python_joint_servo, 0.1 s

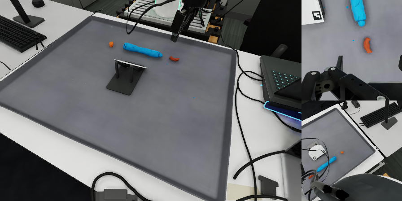R joints 9 1 20 -140 -13 136 -44, 415 197 123, 1 -18 -98, -99 14 -3, 88. Camera 899 309 418, -51 -23 -83, -43 90 2
arm.servo_j([0.162, 0.011, 0.342, -2.446, -0.233, 2.374, -0.766])
arm.gripper.move(0.088)

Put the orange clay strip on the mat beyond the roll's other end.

arm.servo_j([0.163, -0.023, 0.344, -2.451, -0.189, 2.330, -0.816])
